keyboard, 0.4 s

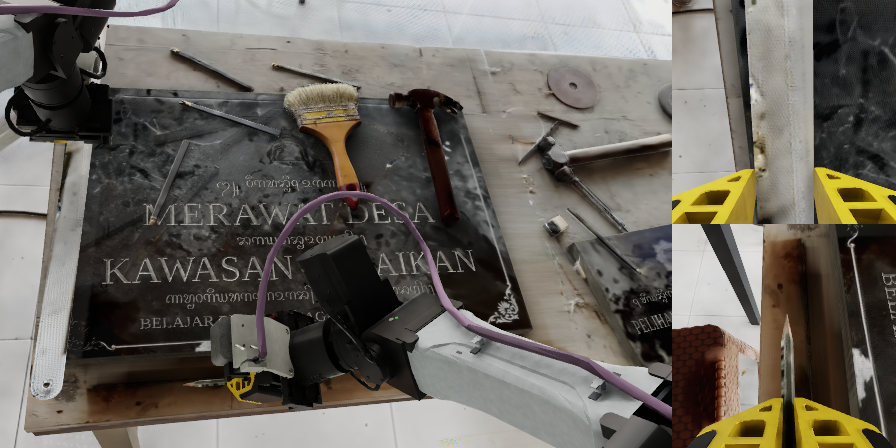R 39 667 193, -70 71 -10, -14 0 99, 5. L -182 644 475, 0 96 27, 99 -3 10, 29. Camera 719, 19 84 51, 98 -22 0

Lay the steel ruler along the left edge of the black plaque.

R> x5 L> f7 x29
